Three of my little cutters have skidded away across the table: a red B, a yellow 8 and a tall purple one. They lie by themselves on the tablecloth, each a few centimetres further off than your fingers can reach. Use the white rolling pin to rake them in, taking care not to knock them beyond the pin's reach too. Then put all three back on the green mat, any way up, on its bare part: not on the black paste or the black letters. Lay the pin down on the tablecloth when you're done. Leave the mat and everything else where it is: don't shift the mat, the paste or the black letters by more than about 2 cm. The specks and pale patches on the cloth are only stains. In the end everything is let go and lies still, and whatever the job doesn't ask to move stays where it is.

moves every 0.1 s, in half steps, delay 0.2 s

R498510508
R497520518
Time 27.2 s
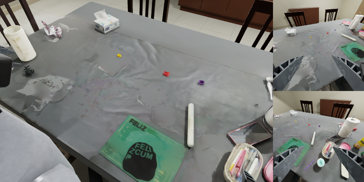C549 R569601279510559580599500487082e504571177 L394602375563559550561502421083e340559266

R489544541496500500500
R486564559496502500500
R476584578495500503492
R473596589495500503492
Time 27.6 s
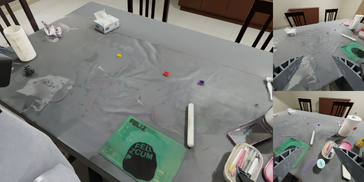C549 R568610286513561578599499485082e509573179 L394602375563559550561502421083e340559266

R470598596494500501491
R471598598494500501494
R471598598495498503492
R474598596494498501495
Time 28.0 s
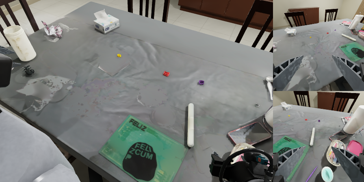C549 R565631304515565575598500481071e523579186 L394602375563559550561502421083e340559266

R477598596492500502493
R478590594494500501494
R493548560
R499536554498498497500
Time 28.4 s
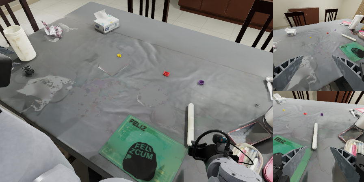C549 R559653321514569571598502479062e539585200 L394602375563559550561502421083e340559266

R496556562496502498500
R491544556
R494518545
R500508521
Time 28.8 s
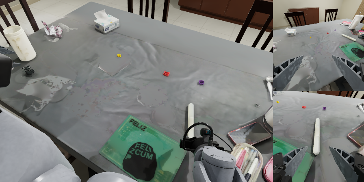C549 R558663331515571569598499480061e544592210 L394602375563559550561502421083e340559266

R500500500
R500500500500500500500
R501496495
R501492495
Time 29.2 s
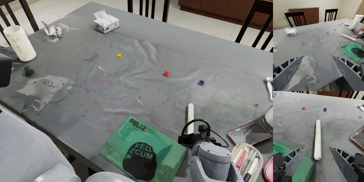C549 R558664332515571569598499479061e543595213 L394602375563559550561502421083e340559266

R501496497e502494496
hold
hold
hold
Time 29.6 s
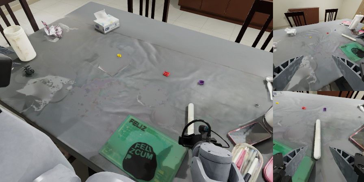C549 R558663332515571569598499480061e543594212 L394602375563559550561502421083e340559266

hold
R499508503
R499518503
R498542504
R496558505499500503500
R500500500500500500500
R500500500500500500500
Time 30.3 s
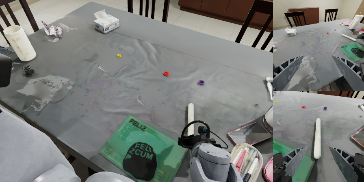C549 R559666332516570569598497481061e543595213 L394602375563559550561502421083e340559266

R502506499
hold
R500496500
hold
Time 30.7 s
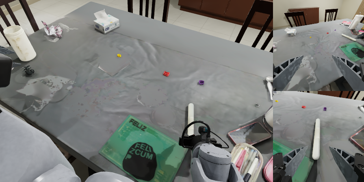C549 R559664333516570570598497481061e544594213 L394602375563559550561502421083e340559266

hold
R505502493e502494496
R521500476497504499500e507476489
R542498457496508498500e517452481
R558492444496508493500e526428481
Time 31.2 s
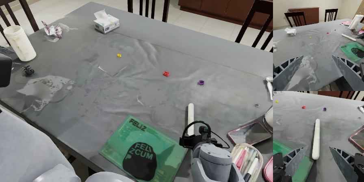C549 R561664331516570569598497480061e545591212 L394602375563559550561502421083e340559266

R563488436495508491500e533408486
R559482443493506492500e539394500
R548478459493502492500e542388522
R531474482495498491500e545390546
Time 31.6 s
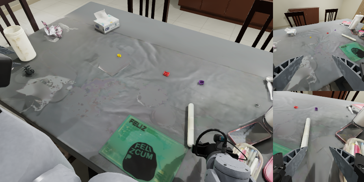C549 R573661320524570567596494473061e550576211 L394602375563559550561502421083e340559266

R507482505494494494500e543398570
R491482528498492497500e537418585
R468476565507492500500e539420616
R440484585510490506500e546410656
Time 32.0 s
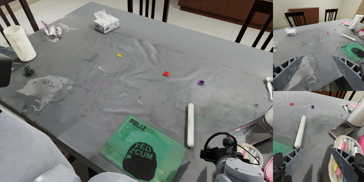C549 R575659317525573564596490474061e556562216 L394602375563559550561502421083e340559266

R416494594510488510500e551400692
R402502595510488513500e551390717
R405502587507488512500e548380728
R431496565507490508500e542366718
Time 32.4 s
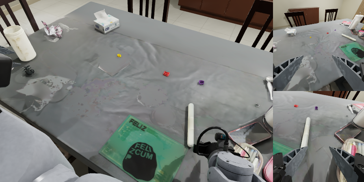C549 R566661325519572567597496476061e557566219 L394602375563559550561502421083e340559266

R475492533505496501500e535352694
R497498506e532344680
Re531342678
Re533342677
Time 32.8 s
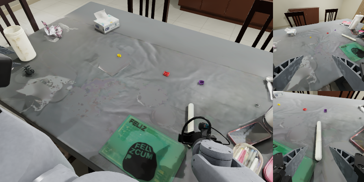C549 R557661333514571569598500480061e559570225 L394602375563559550561502421083e340559266

Re533342677
R498512501
R498522501
R499548498
R499568498
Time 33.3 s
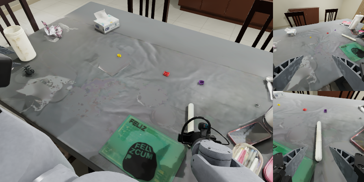C549 R557662333515570570598500480061e559572226 L394602375563559550561502421083e340559266

R495572496
R494564497e487552505
R495546499e485544497
R495538491
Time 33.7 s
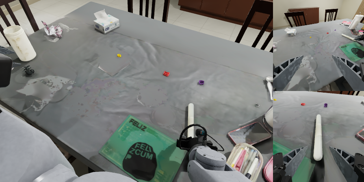C549 R558674334515570570598499480061e558578229 L394602375563559550561502421083e340559266

R496526493
R500514500
R499510498e491516492
R499510494e492514491
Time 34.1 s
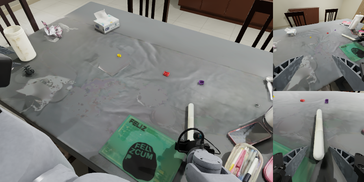C549 R557678334514570570598500480061e557583229 L394602375563559550561502421083e340559266

R497512490
R498510492
R498510492
R498510492
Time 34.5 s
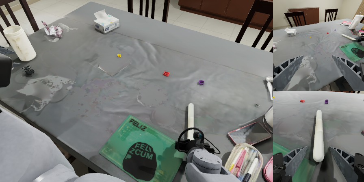C549 R557678334515570570598500480061e556584228 L394602375563559550561502421083e340559266

R498510492
R498510492
R498502492
R498496492
R499496494498500501460
R501498497498500501460
R501500497500500500460
R502498499500500500472
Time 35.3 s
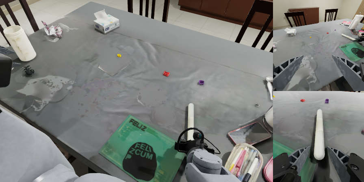C549 R557678333514571569598500480028e556584228 L394602375563559550561502421083e340559266

R502500499500500500475
R501498502500500500475
R501498502500500500475
hold
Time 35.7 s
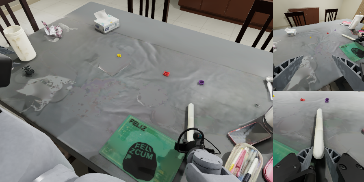C549 R557678333514571569598500480026e556583227 L394602375563559550561502421083e340559266

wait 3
R500490500
R500478500
R504458502
R507442505
R528452528
R546468548501498497490e498516513
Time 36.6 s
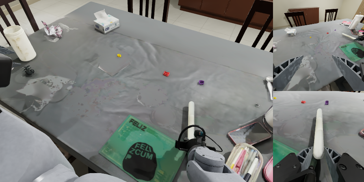C549 R557671333513571569598501480026e557581227 L394602375563559550561502421083e340559266

R565486573502498499490e495540535
R570500586500498500490
R577504594500498500490
R579496605503496501490
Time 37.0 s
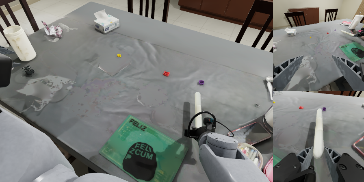C549 R569668345512573568598500482026e557584233 L394602375563559550561502421083e340559266

R580498604
R578500603500498500490
R562500589
R553496576
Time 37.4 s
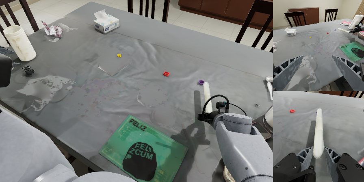C549 R585669364510573568599500486026e555591251 L394602375563559550561502421083e340559266

R533498553500498500490
R520498535
R507500517
R500500507
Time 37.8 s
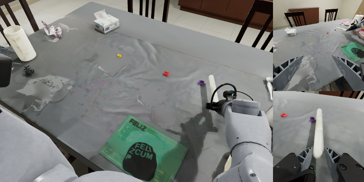C549 R593668375509573568599501486026e552592267 L394602375563559550561502421083e340559266

hold
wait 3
R498510504
R499516505500502500490
R498532508500504500490
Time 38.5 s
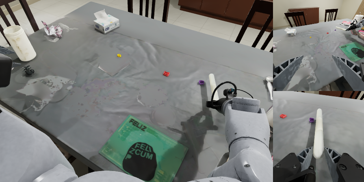C549 R594669376509573568599500486026e550592271 L394602375563559550561502421083e340559266

R495544512500506500490
R486544508
R480536505
R478520501
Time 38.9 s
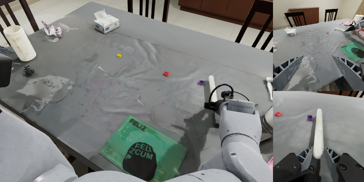C549 R593675378511572568599500483026e548594274 L394602375563559550561502421083e340559266

R473510502499498498490
R479504503500488500490
R494502501498482501490
R494500501497484499490
